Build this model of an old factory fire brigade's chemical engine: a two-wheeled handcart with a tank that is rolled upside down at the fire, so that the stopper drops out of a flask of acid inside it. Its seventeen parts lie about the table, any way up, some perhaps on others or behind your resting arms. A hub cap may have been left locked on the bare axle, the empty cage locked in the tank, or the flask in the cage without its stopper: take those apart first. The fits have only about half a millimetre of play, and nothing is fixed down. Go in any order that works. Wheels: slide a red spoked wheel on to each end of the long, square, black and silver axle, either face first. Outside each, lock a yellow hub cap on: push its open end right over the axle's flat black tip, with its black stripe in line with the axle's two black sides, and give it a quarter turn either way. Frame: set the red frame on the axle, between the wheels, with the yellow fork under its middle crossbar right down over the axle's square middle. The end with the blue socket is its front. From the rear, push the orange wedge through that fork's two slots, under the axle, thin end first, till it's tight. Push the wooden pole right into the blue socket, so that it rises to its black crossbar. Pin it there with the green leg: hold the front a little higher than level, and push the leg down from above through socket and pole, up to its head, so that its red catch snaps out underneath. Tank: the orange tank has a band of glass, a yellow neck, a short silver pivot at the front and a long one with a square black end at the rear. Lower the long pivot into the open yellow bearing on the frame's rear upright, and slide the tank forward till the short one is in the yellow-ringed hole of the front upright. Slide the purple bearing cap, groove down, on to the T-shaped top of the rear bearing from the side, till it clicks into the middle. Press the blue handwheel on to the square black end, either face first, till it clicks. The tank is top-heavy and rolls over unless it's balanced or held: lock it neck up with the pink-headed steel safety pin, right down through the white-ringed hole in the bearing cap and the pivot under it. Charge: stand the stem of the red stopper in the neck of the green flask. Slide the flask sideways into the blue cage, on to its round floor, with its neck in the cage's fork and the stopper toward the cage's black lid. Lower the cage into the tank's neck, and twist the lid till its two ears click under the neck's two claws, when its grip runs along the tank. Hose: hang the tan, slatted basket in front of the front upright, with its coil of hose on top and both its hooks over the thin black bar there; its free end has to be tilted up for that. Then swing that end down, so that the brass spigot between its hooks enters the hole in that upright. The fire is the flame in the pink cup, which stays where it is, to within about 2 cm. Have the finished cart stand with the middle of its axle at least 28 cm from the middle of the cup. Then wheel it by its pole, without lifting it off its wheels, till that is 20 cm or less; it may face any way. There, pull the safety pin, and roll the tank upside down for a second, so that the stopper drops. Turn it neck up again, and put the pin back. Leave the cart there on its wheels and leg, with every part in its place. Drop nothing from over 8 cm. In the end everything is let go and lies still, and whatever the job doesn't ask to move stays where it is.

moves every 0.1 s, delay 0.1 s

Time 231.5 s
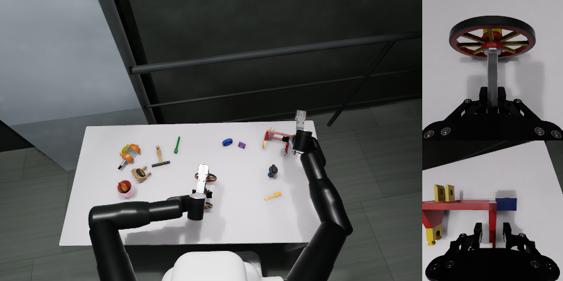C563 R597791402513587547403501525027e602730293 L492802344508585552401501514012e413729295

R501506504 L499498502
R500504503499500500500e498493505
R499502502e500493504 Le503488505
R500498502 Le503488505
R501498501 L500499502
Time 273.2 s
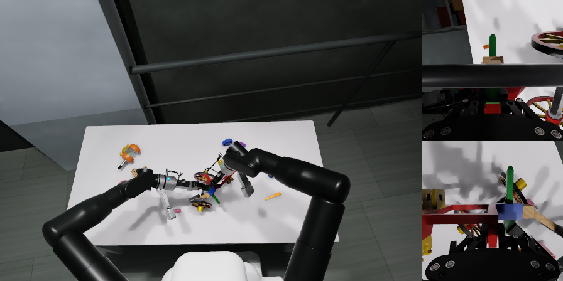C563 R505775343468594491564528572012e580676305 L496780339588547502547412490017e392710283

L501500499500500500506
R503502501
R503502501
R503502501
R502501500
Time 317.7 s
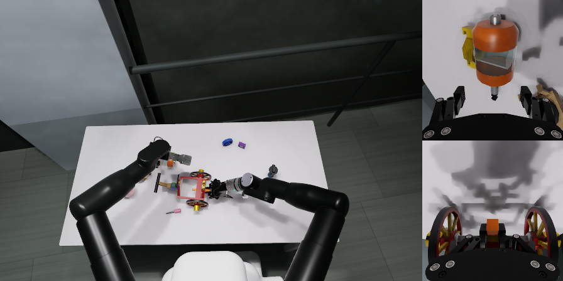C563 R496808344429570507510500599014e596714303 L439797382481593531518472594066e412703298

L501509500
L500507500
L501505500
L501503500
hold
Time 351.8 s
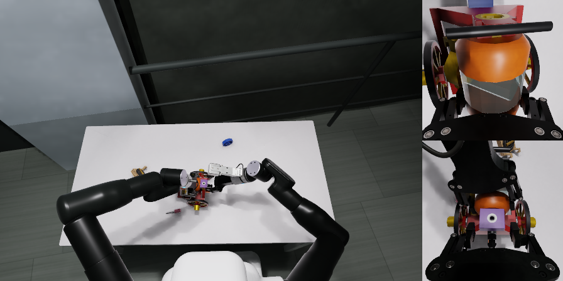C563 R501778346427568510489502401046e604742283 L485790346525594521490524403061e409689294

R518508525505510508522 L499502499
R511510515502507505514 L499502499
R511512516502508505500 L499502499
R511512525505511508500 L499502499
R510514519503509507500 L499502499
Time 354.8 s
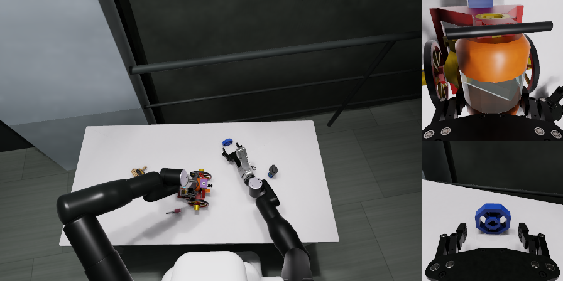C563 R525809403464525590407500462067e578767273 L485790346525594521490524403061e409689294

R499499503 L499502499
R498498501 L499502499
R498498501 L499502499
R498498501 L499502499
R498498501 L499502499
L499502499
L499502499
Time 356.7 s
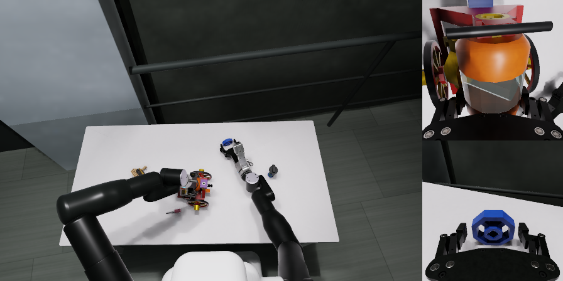C563 R523811410463525590407500462067e571765280 L485790346525594521490524403061e409689294

R498500504500500500471 L499502499
R499500501500500500471 L499502499
R500500500500500500481 L499502499
R500500500500500500486 L499502499
R501500500500500500486 L499502499
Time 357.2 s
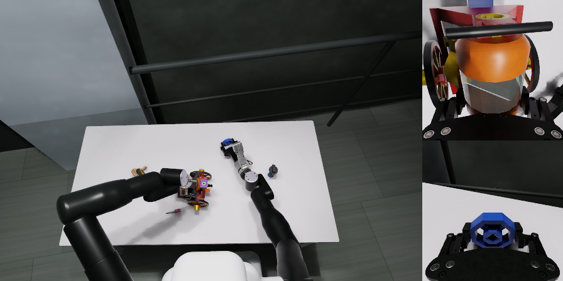C563 R522811411463525590407500462054e571764281 L485790346525594521490524403061e409689294

R501500500500500500486 L499502499
L499502499
L499502499
L499502499
L499502499
L499502499
L499502499
L499502499
L499502499
R500494500 L499502499
R499489500 L499502499
R499480499 L499502499
R500474497501499499490 L499502499
R499477490504495495490 L499502499
R499485483506492492490 L499502499
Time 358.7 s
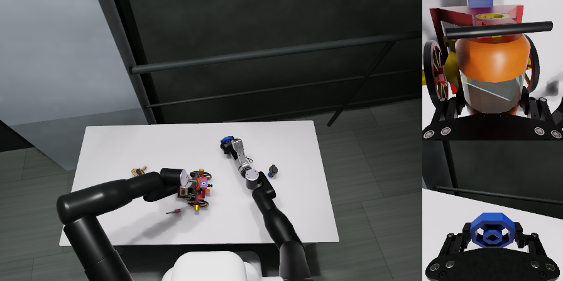C563 R522801409461524589409504459054e576764278 L485790346525594521490524403061e409689294

R497495477506489489490 L499502499
R496497475507488488490 L499502499
R497497474509488487490 L499502499
R497498474509488488490 L499502499
R497498474509488489490 L499502499
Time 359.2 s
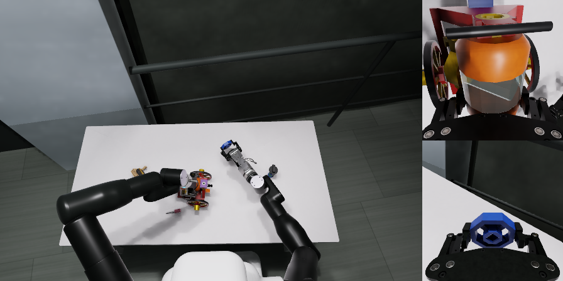C563 R520798397448520583422529444054e588763273 L485790346525594521490524403061e409689294

R497497475509488488490 L499502499
R497498474510489488490 L499502499
R496497474511489489490 L499502499
R496498474511489490490 L499502499
R497497475511489490490 L499502499
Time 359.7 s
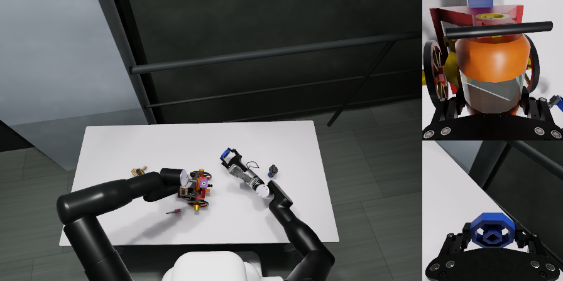C563 R518796386436517575441552438054e596760269 L485790346525594521490524403061e409689294

R498497475511489490490 L499502499
R497497475512490491490 L499502499
R497497475513490491490 L499502499
R496498474512490491490 L499502499
R497497475513490492490 L499502499
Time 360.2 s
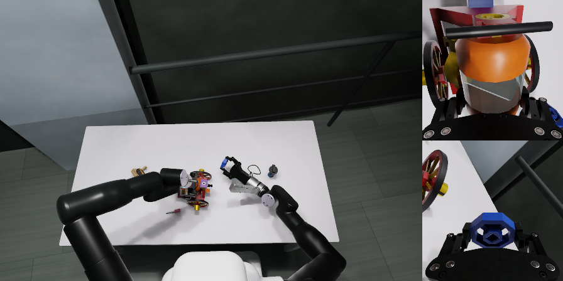C563 R517793372424512564465576445054e604755266 L485790346525594521490524403061e409689294

R496497475513490492490 L499502499
R497498475513490492490 L499502499
R497496475514490493490 L499502499
R497496476514491494490 L499502499
R497496475514491494490 L499502499
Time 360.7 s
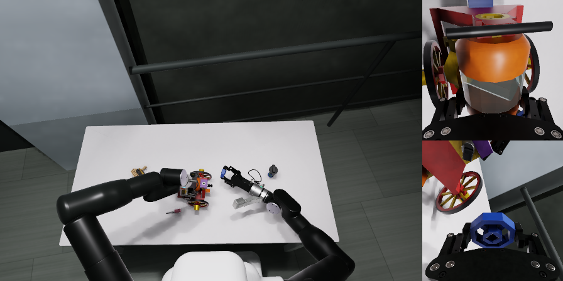C563 R515791360415507552485592463054e608752264 L485790346525594521490524403061e409689294

R496497475515491494490 L499502499
R496497475515491495490 L499502499
R496496474515491496490 L499502499
R497496477514492496490 L499502499
R498498485508495497490 L499502499
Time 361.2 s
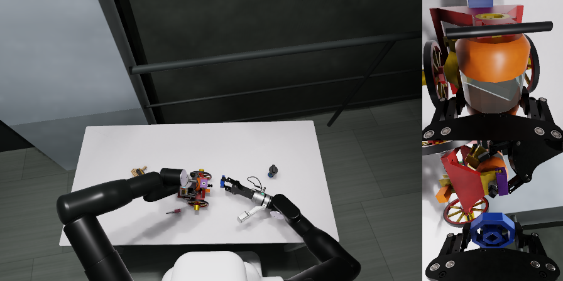C563 R514789347408502539498599489054e611750262 L485790346525594521490524403061e409689294

R495499491506497498490e499503496 L499502499
R491498492506497499490e497505497 L499502499
R490497493505498500490 L499502499
R491497494504498500490 L499502499
R491499496 L499502499
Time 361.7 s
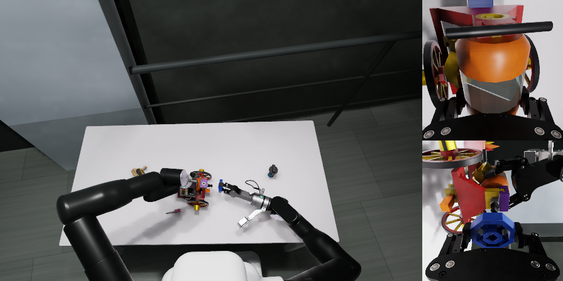C563 R511789343406501535501600498054e611750262 L485790346525594521490524403061e409689294

R491499498 L499502499
R491499500 L499502499
R491499500 L499502499
R493498500 L499502499
R495498500 L499502499
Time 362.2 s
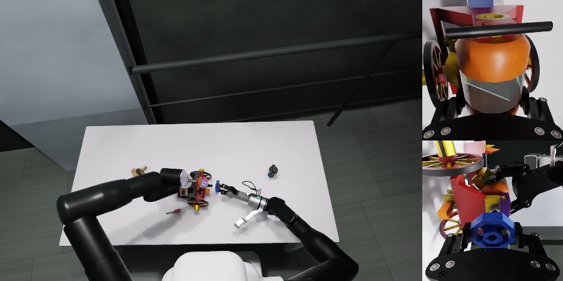C563 R508789343406501534501600498054e610751262 L485790346525594521490524403061e409689294

R497498500 L499502499
R498499500 L499502499
L499502499
L499502499
L499502499
L499502499
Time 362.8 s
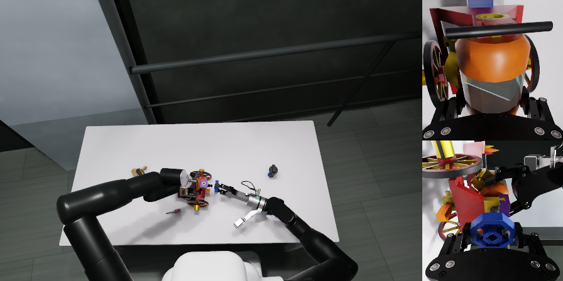C563 R507788343406501534500600499054e609752262 L485790346525594521490524403061e409689294

L499502499
R499499501499500500490 L499502499
R498498502497500501490 L499502499
R497497502497500501490 L499502499
R497498501 L499502499
R497498501 L499502499
R496498501 L499502499
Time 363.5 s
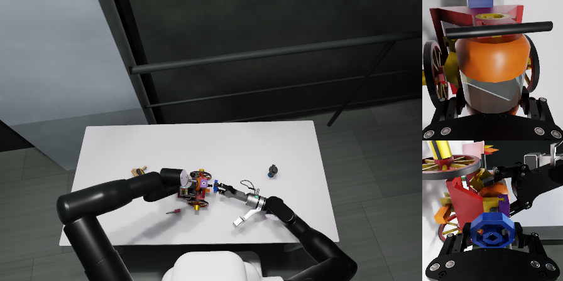C563 R506788343406502534500600496054e609752263 L485790346525594521490524403061e409689294

R495498501 L499502499
R495499501 L499502499
R494499501 L499502499
R493500501 L499502499
R494500501 L499502499
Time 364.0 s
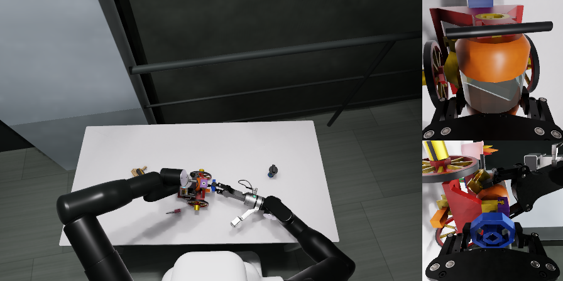C563 R503788344406501534500600496054e608753263 L485790346525594521490524403061e409689294

R493500501 L499502499
R493500501 L499502499
R493500500 L499502499
R494499500 L499502499
R493499501 L499502499
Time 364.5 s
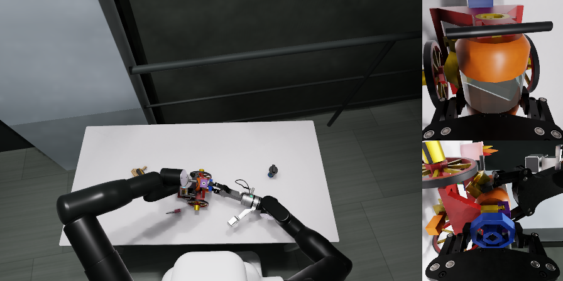C563 R500788344406501534500600496054e606754264 L485790346525594521491524403061e409689294

R494499500 L499502499
R496499499 L500502498
R500500500 L501502497
L501502497
L501502497
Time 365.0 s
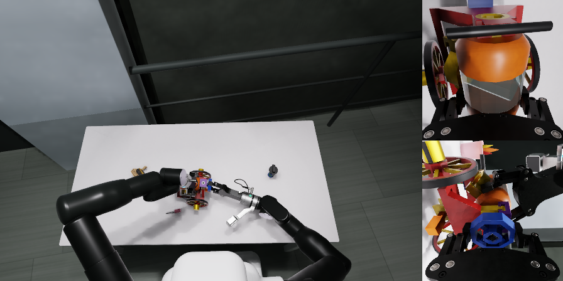C563 R500788345406501535500600496054e606754264 L485790346525594522491525403061e409689294

L501502497
L501502497
L500501499
L500500500
L500500500499501501514
L500500499499501501507
L501500499500501500505
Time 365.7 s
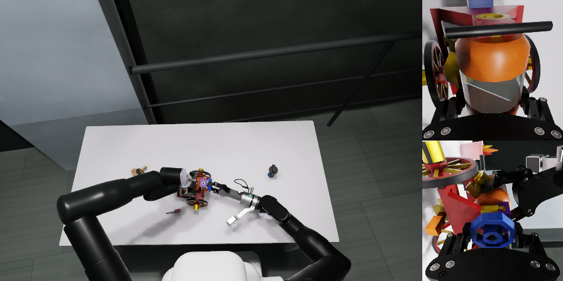C563 R499788344406501534500600496054e606754264 L484790346524595521490523403065e409689294

hold
hold
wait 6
L498495499
L497490498
L495480497
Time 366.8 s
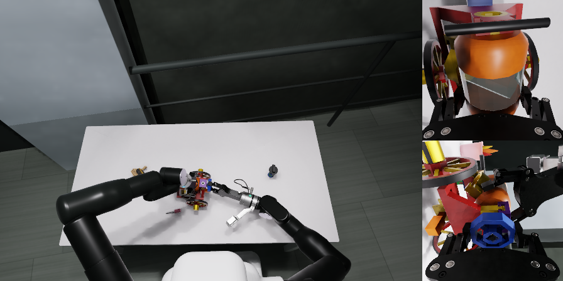C563 R499788344406501534500600496054e606754264 L484788346525595521490524403066e408687292

L493473495
L492470489
L492471483500499500500
L491478474499498501463
L491485469498497501463
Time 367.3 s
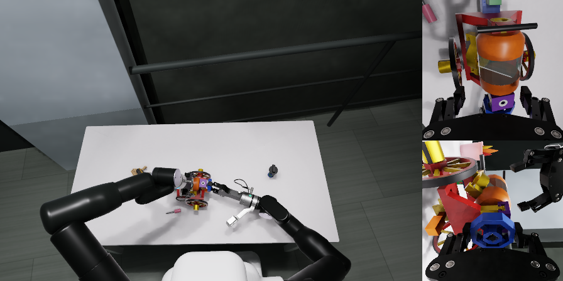C563 R499788344406501534500600496054e606754264 L479776338523595520491523403055e402682286

L492490469497497500475e482502484
R500500500495500500490 L490494470497496500493e481506485
R499500500489500501490 L488498468497495501500
R499500499488500501490 L488499468496495501500
R499500499488500501490 L485507472495495502500
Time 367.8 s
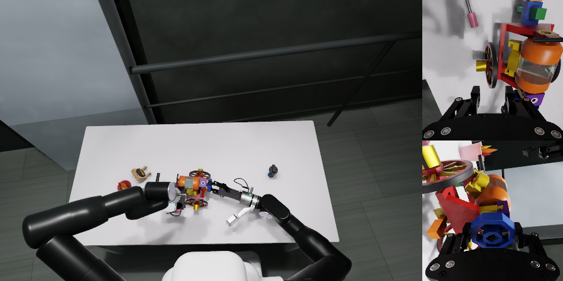C563 R499788345406505534499599483054e606754264 L474774322520597516498516401030e394682278

R500500499487499501490 L481516477495493502500
R500500499489499501490 L482519479495494502500
R500500499490500501490 L483525488494495502500
R500500499488500501490 L483531497494494502500
R500500499488499501490 L484532501495494502500
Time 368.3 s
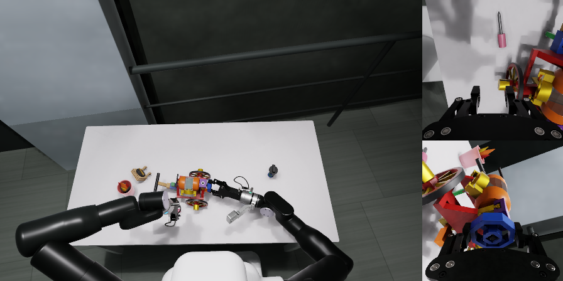C563 R499788344406510532496592461054e607753265 L465784315515598509508508401030e390687275

R500500500489499500490 L486532504495495502500
R499500500489499501490 L487533510496496502500e502521510
R499500500489500501490 L487533512496496502500e502523511
R499500499489500501490 L492531509496497501500
R500500499490499501490 L496526508498498501500
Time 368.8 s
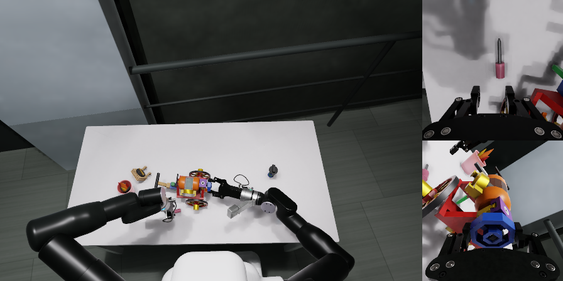C563 R499788345406515529495582442054e608751266 L459799319512599504515502401030e391695279

R500500499492499501490 L497522506
R500500500493500500490 L497518504498499500500
R499500500495500500490 L498513503e501512503
R499500500494499500490 L499511502e500513502
R499500500491499501490 L501510500
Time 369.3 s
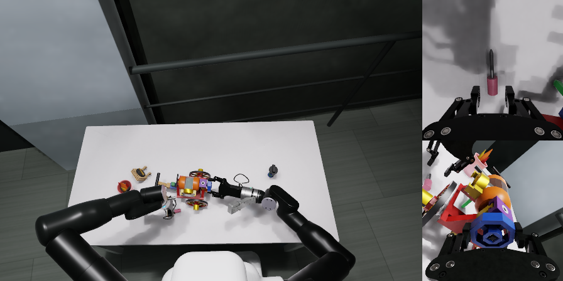C563 R499788344405518526495573432054e608750268 L458807322512599503516501401030e393700282

R500500500492500501490 L500509500
R500501500493500501490 L501508501
R499501499495500500490 L501505500
R499500500491500501490 L501503500
R499500499484499502490
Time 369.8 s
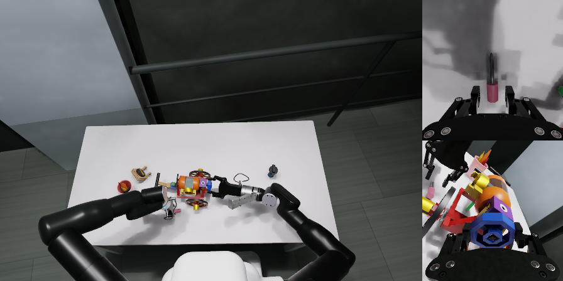C563 R499788345405520523494561421054e608749269 L458810322512599503516501401030e393702283

R500500500482499502490
R499500501483500501490
R499500501483500501490
R499500500483499502490
R499501501482499502490
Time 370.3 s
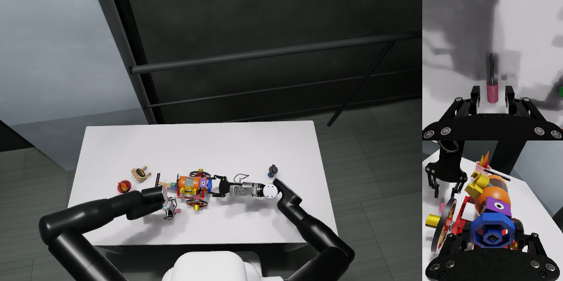C563 R500787345404524515493532405054e607748272 L458810322512599502516501401030e393702283

R498501501482499502490
R498501501483500502490
R499501500483500502490
R499501500482499502490
R499501501482499502490
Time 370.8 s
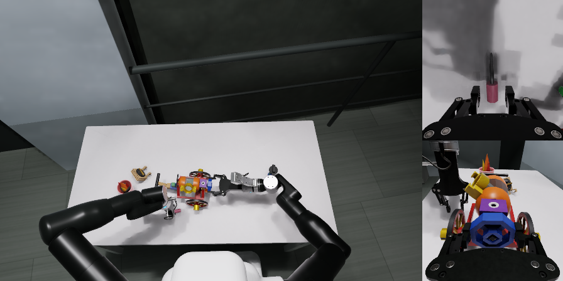C563 R500788345403525507493502400054e605749275 L458810322512599503516501401030e393702283

R499501501482500501490
R499501501482500501490
R499501500482499502490e490506506
R498501500482499502490e489506506
R498501501482500502490
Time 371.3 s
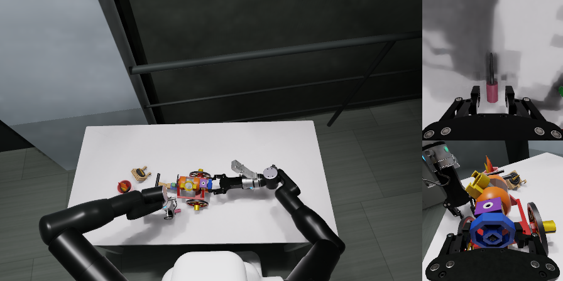C563 R500788345403523497494465407054e601750279 L458810322512599503516501401030e393702283

R499501500482500502490
R499501500482500502490
R498502500482500502490
R498502500482499502490
R498502500482499502490
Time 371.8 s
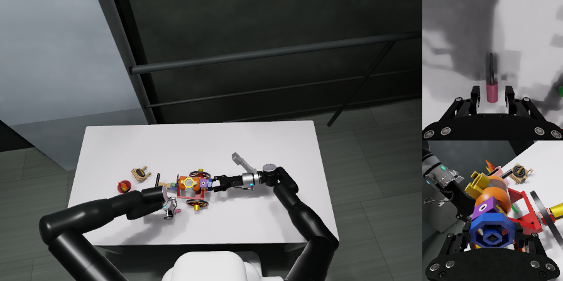C563 R500788345402518490496436424054e597751282 L458810322512599503516501401030e393702283

R498501500490500501490
R498501500
R499502499
R499502499
R499501499
R499501499
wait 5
R500501500498500500490 L501504500
R500501500496500500490 L502509499
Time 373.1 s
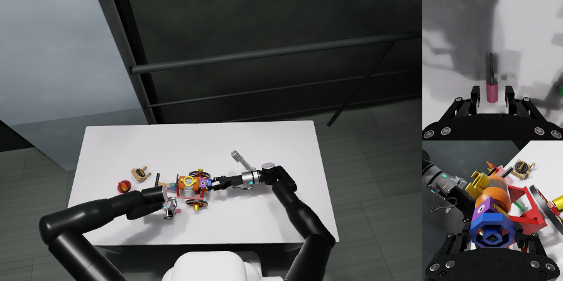C563 R499788345402516489496429430054e595751284 L458811322512599503516501401030e393703283

L502511499
L502510499
L501508499
L501506499
L501506499
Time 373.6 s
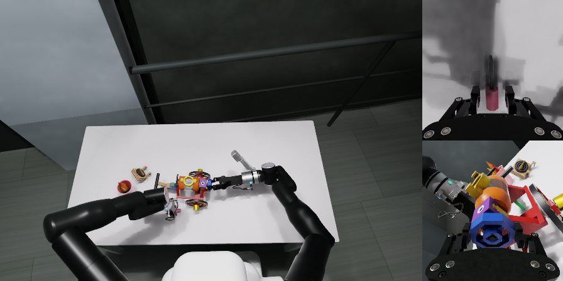C563 R499788345402516488496427432054e595751284 L459815322512599503516501401030e394705285

Re503494504 L501507499
Re503494504 L501507499
R502501500501499500514 L500504499499500500470
R501500500501500500511 L500501499499500500470
R500500501500500500508 L500500499499500500482
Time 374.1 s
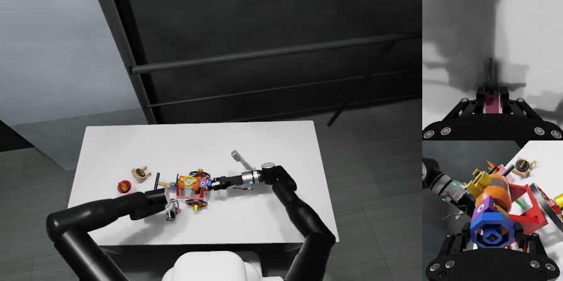C563 R499789346402516488496427432063e595750285 L459817322512599503516501401015e395706285

R499498499 L500500499499500500485
L500500499500499500485
L500500499500499500485
hold
hold
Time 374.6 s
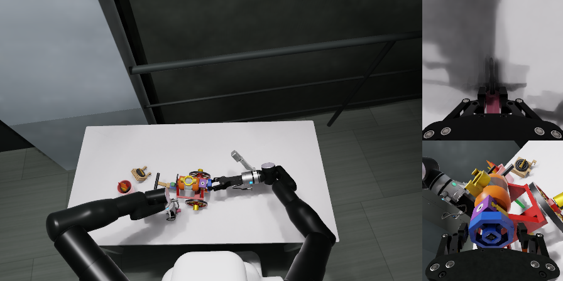C563 R499788345402516487497427432064e596749285 L459817322512599502517500401015e395705285

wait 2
R505499500 L500494500
R510498500 L500489500
R518495502 L500476502
R523492503500501499500 L500467503
R512482507499503497500 L504457510503495497490
R499473508498504495500 L507452513505491495490
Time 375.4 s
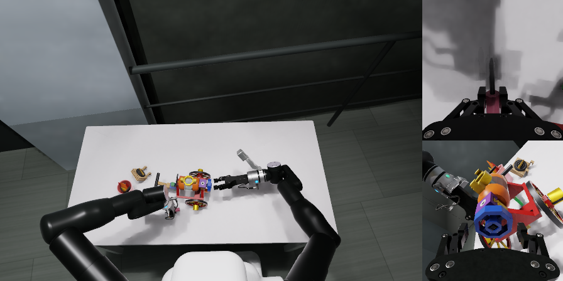C563 R506785347402518489494426433064e599747285 L459805322513599502520499402015e392702282

R483462509497505494500 L509448517506488494490
R475457511496506493500 L511447519506486492490
R471454510497506493463 L511449521507485492490
R470453511497506493463 L511452520507485492490
R469460508498505495475 L512457519507485491490e493494489
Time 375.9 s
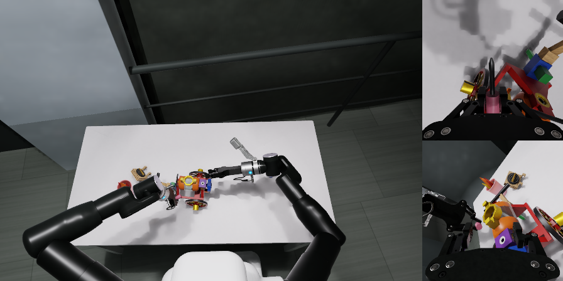C563 R495766353405531500475423442034e600744286 L464781330523596516545504411015e387699274

R468467507499504496493e487495516 L511462519507485491490e495492491
R474483503499502498500e492492514 L509468520507485493490
R481494500 L509472519507485492490
R491501500 L510479518507485492490
R496500500 L510484517506485492490e500494499
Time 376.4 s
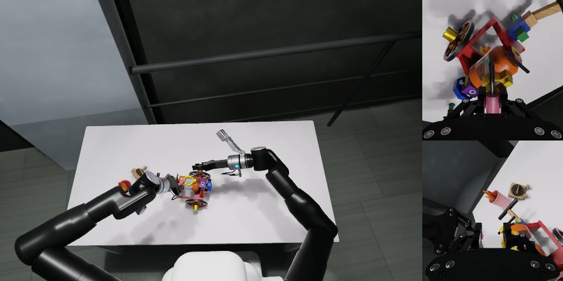C563 R484758354406535503470423444027e596742291 L470765340530589535569505428015e385698271

Re505489504 L511490516505485492490e502495502
Re507487504 L509494516505486493490
R503502501 L506499509503492496490
L505503506502493497490
L506503508503492496490
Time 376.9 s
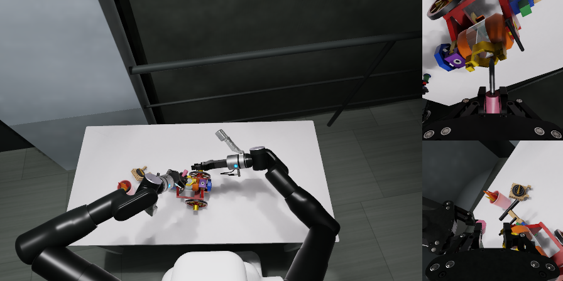C563 R484758355406535503470423443027e597739292 L474762347531582548583501445015e385697271

L506505506502494496490
Re505488504 L504505504502495497490
Re506487504 L502504503501496499490
L503505502500497499490
L503505504501496498490
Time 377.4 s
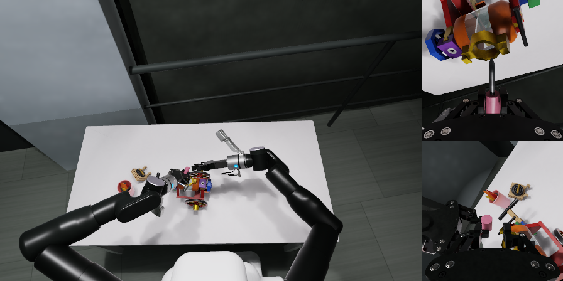C563 R484758355406535503470423443027e598737293 L476764350530579553588499453015e386699273

L503507504502495498490
L502506501
L501504498
hold
hold
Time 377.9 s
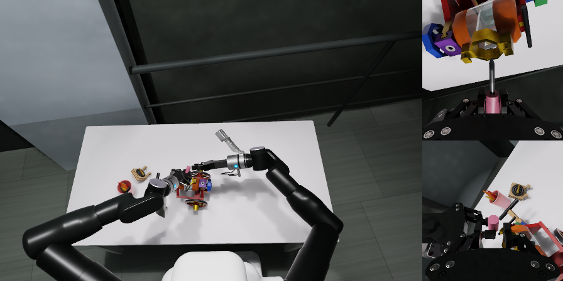C563 R484758354406535503470423443027e598737293 L477765351529578556590497456015e386700274

hold
hold
R495501499502500498500
R490502499505500497500
R491500497504499498500
R492502497
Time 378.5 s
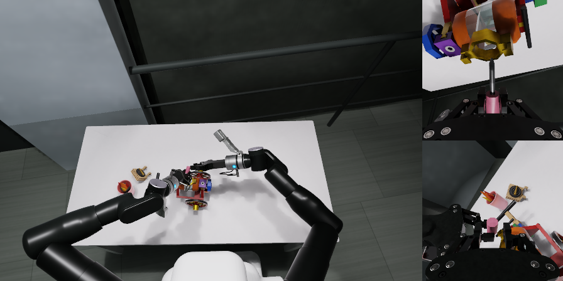C563 R483759355407537504468426441027e598737293 L476765351529577556590498456015e386700274

R492503499
R491503500
R494503501
R494503500
R493503500e498497504
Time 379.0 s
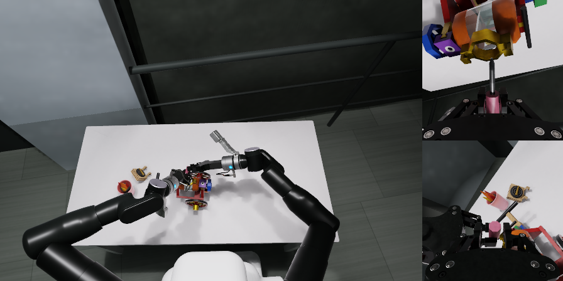C563 R479760354407537504468426440027e596737295 L476765351529577556590498456015e386700274

R493503500e498496504
R496502500500500500473
R498500500500500500473
R498500499500500500485
R498499499500500500486
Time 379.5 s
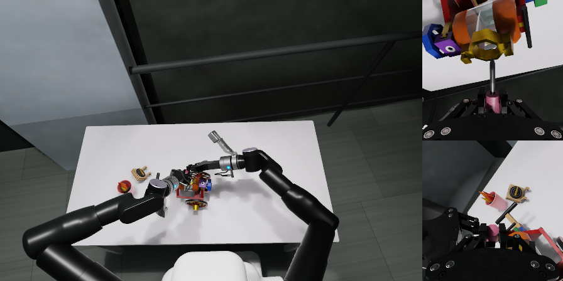C563 R478761355407537505467427440015e595737295 L476765351529577556590498456015e386700274

R499499499500500500486
R499499499500500500486
R499499499
hold
hold
